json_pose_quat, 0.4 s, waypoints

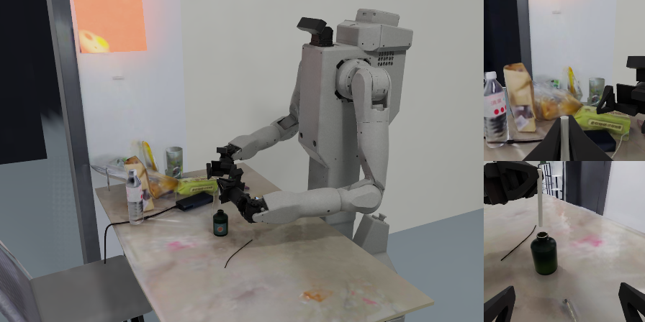R 500 -104 162, 50 85 -17, 86 -51 -1, 87. L 552 75 225, 31 -92 25, -95 -32 0, 6. Camera 1059 1694 926, -33 -88 -34, -94 35 0
{"right": {"position": [0.500, -0.104, 0.162], "rotation": [0.322, -0.666, -0.377, -0.557], "gripper": 0.087}, "left": {"position": [0.552, 0.075, 0.225], "rotation": [0.460, 0.500, -0.355, 0.642], "gripper": 0.006}}

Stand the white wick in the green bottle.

{"right": {"position": [0.501, -0.102, 0.162], "rotation": [0.322, -0.666, -0.380, -0.556], "gripper": 0.088}, "left": {"position": [0.555, 0.079, 0.222], "rotation": [0.455, 0.501, -0.356, 0.644], "gripper": 0.000}}
